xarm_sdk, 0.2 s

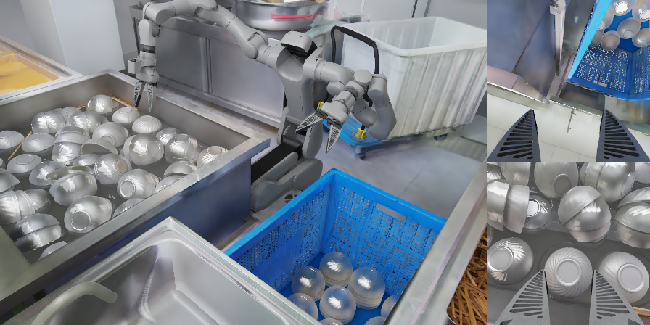R 526 -449 768, 30 5 -95, 16 -99 0, 85. L 344 328 816, 93 -2 -38, -10 95 -29, 119. Camera 1341 890 1484, -61 -55 -56, -67 74 0
right.set_servo_cartesian([525.7, -448.9, 767.9, -179.9, -17.9, 9.5])
right.set_gripper_position(599)
left.set_servo_cartesian([344.5, 327.8, 816.1, -142.2, 61.6, -139.6])
left.set_gripper_position(844)

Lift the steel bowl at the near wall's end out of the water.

right.set_servo_cartesian([527.9, -446.4, 761.4, -179.8, -17.5, 9.4])
right.set_gripper_position(597)
left.set_gripper_position(842)
